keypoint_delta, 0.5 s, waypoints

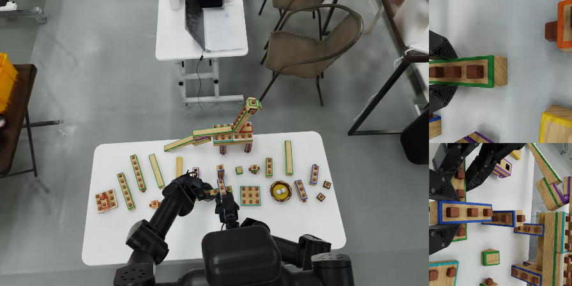R 22 1404 431, -14 61 78, 98 0 17, 31. L -35 1444 450, 49 87 9, -18 0 98, 32. Camera 1464, -1 89 45, 100 1 0

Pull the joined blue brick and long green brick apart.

R496495505526492509465493499 L495508491503503465492502527
